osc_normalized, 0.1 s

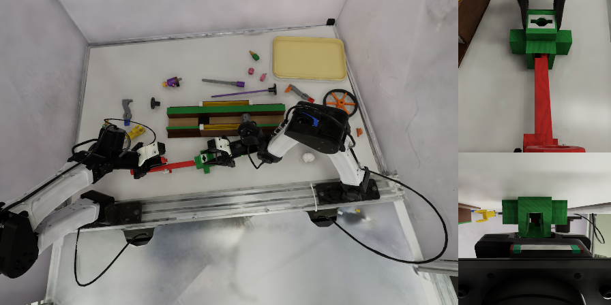R 160 69 51, -11 96 -25, -99 -11 0, 34. L 149 215 78, 10 -74 -67, -99 -13 0, 10. Camera -145 5 885, 36 -2 -93, -9 -100 -2

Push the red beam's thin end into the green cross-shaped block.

[0.000, 0.000, 0.000, 0.000, 0.000, 0.000, 1.00, 0.012, -0.008, 0.002, 0.002, -0.003, 0.006, 1.00]
